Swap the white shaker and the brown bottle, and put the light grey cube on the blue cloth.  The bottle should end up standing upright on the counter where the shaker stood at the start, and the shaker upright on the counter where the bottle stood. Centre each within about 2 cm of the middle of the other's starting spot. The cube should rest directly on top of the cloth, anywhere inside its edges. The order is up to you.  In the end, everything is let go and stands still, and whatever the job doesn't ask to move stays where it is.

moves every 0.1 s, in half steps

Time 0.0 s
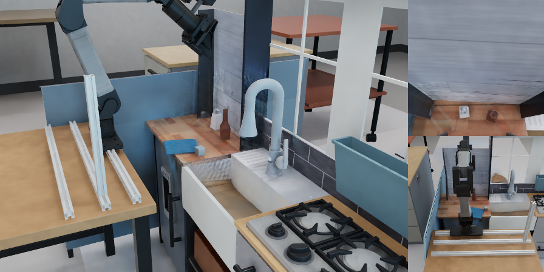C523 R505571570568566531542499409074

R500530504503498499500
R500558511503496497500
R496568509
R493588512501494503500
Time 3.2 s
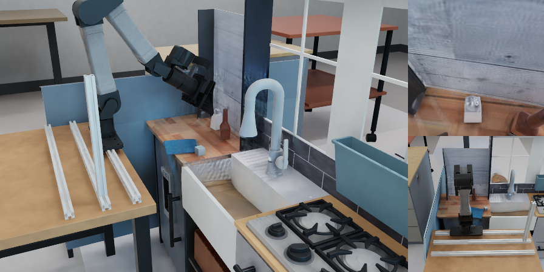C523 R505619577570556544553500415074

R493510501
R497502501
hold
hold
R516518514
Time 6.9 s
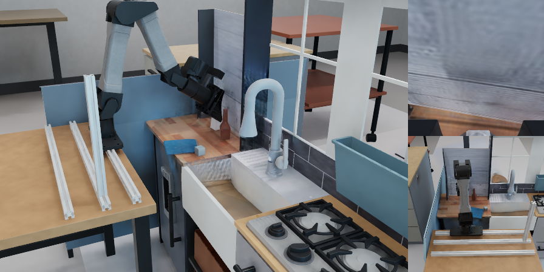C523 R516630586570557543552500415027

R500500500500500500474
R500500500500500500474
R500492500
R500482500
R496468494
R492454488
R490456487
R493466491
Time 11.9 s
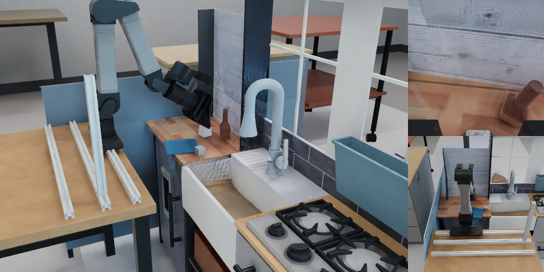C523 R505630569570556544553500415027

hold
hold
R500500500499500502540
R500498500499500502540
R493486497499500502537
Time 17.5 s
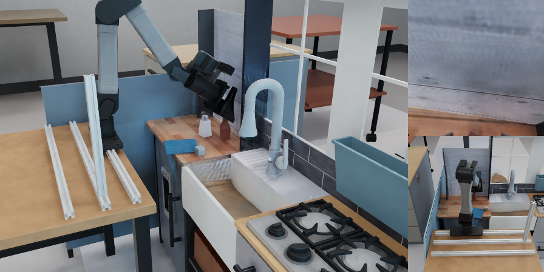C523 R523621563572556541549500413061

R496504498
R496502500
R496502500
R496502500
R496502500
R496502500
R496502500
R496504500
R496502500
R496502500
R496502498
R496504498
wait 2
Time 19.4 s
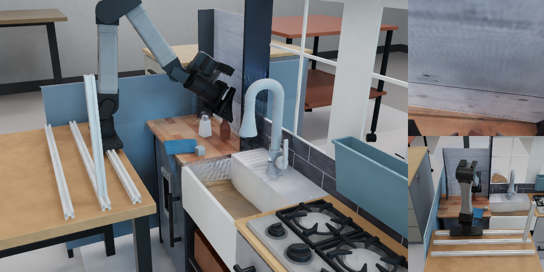C523 R522621563572557540549501413037

R500498500500500500460
R501498498500500500474
R500498500500500500485
R500498500500500500486
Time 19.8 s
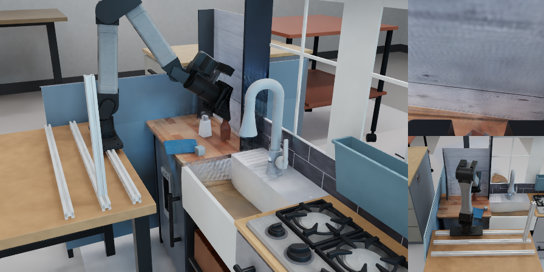C523 R522621563572557540549501413014

R500498500500500500486
R500498500
R500490500
R500482500
R499466506
R496452514
R501454513
R506464511
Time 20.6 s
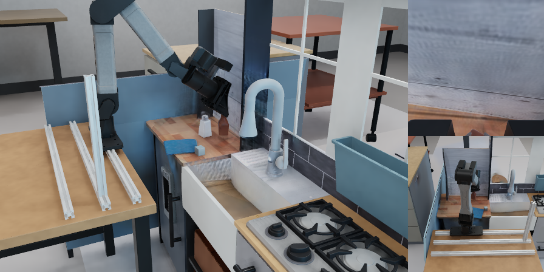C523 R521618564571557541550500413014

R508476506
R505486502
R507484503
R509482504
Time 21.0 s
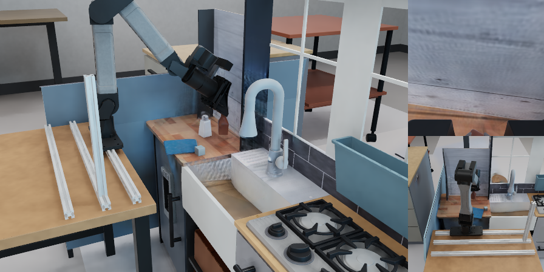C523 R521617564571558541549501413014

R509482504
R507484505
R503490503
hold
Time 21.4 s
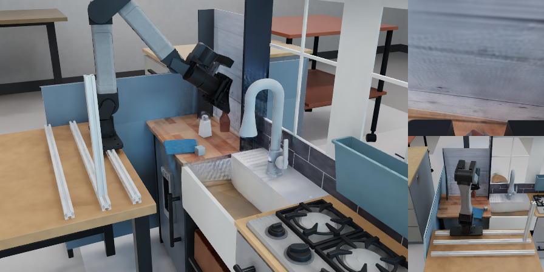C523 R522615565572557541549501413014

hold
hold
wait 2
R492498523
R485498544
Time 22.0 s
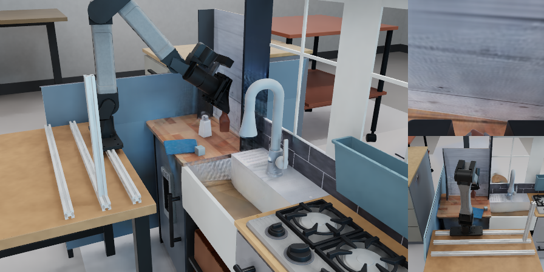C523 R521615566571557540549501413014

R477496568
R473496578
R476498566
R484500552501508498490
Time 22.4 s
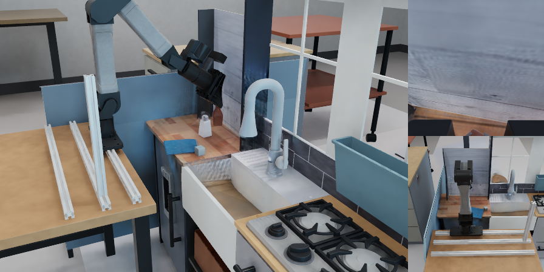C523 R516615579569558543553501415014

R492502538501510498490
R497504531501510498490
R500504524501508498490
R505514513501506498490
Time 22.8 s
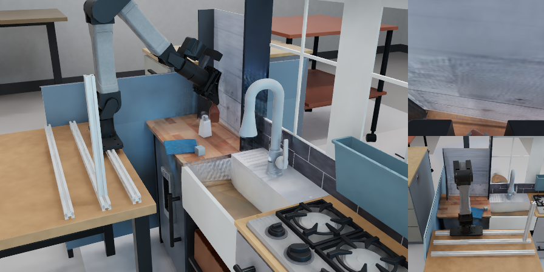C523 R514614586570557542551500414014

R507524503
R509532500
R508536501
R504532500
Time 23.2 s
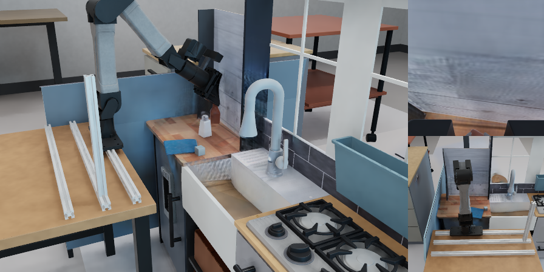C523 R515616586571557541549500413014

R503532499
R500536500
R499542497
R495542496
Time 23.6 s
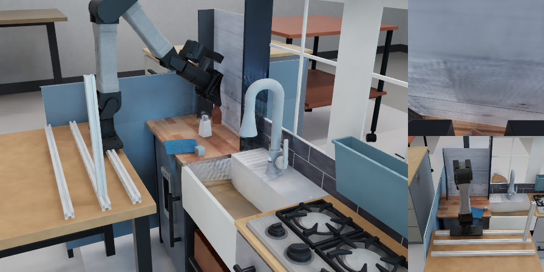C523 R516617587572556541549500413014

R492536494
R492534494
R492534494
R492530494
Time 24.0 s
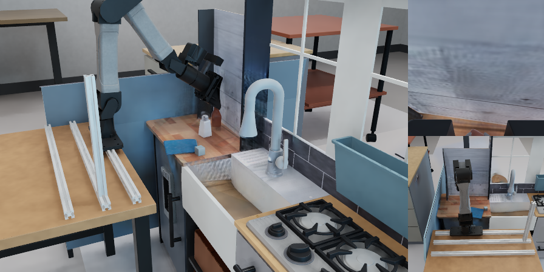C523 R515620586572557541549500413014

R495518496
hold
hold
hold
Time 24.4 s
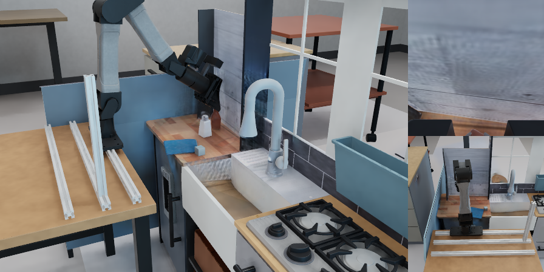C523 R515621586572556541549500413014

R498502499
R496502498
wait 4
R500500500500500500540
R498500499500500500540
R486490492500500500540
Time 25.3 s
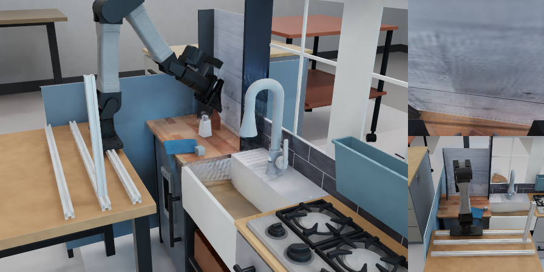C523 R515621586572557540549500413049

R473480486500500500530
R449458471500500500511
R434432460501498498507
R434432447
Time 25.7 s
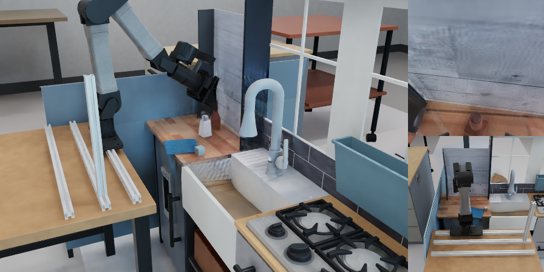C523 R509617582572556541549500413071

R437450435
R446484439494496508500
R448524434491492511500
R449546441490488513500
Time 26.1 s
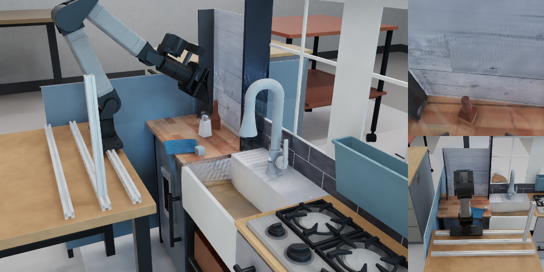C523 R503608574576552540547500412071

R451552448493486512500
R460540463495486507500
R473524477499486502500
R482514486501486498500
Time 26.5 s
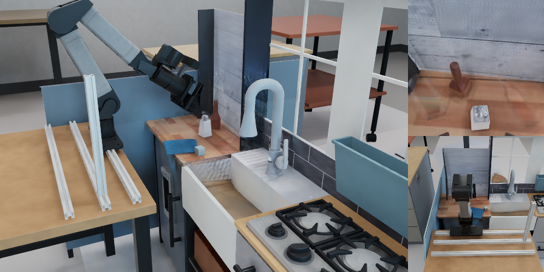C523 R495618565571559539548501412071

R491506492502488496500
R495498496503488493500
R501494498502488490500
R503492497503490488500
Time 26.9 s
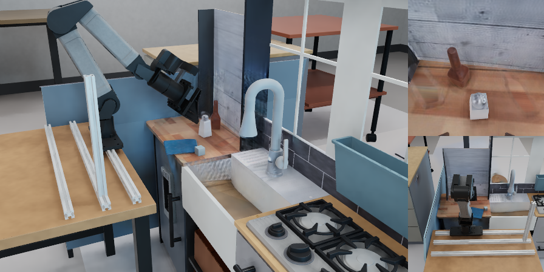C523 R493621563569561539549501413071

R503492497503490488500
R503492497503490488500
R506486501503492488500
R509482504503492488500
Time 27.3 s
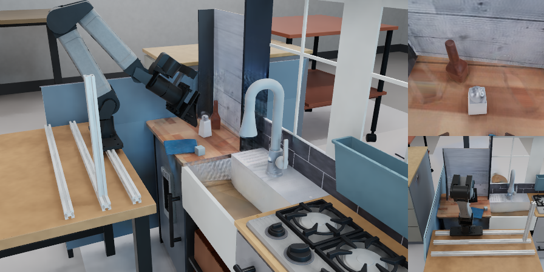C523 R492623562569561540549501413071

R513478506503492488500
R511478505502492490500
R510480507504492491500
R508480506504492491500
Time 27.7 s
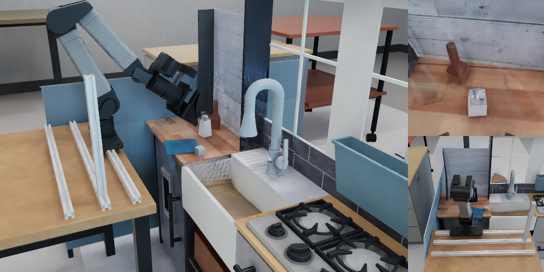C523 R492623562569560541550501413071

R508484506503494493500
R507488505501496494500
R504494502
R502496501
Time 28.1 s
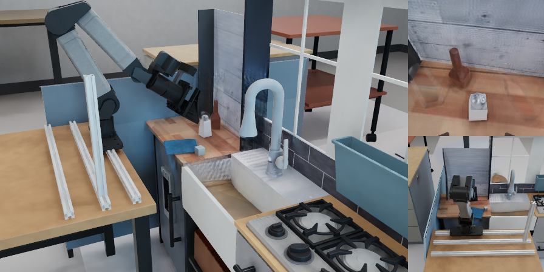C523 R493621562570557543552500415071

hold
hold
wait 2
R522512510500496500500
R538524519500494500500
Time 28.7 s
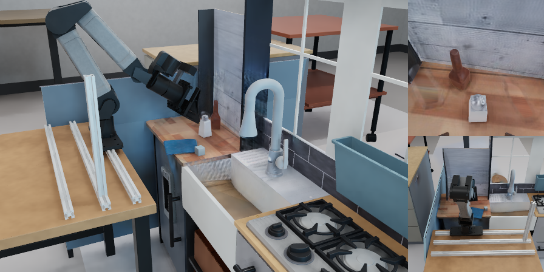C523 R494622563569558543553500415071

R541524520500492500500
R547512523502494496500
R554494526505494489500
R554494526505496489500
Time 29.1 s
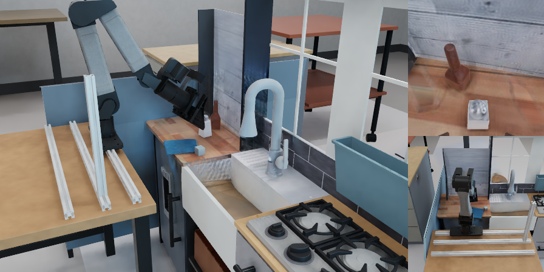C523 R498627565567560545555501416071

R544500524504496491500
R534500522502496495500
R528498516502498495500
R526498516
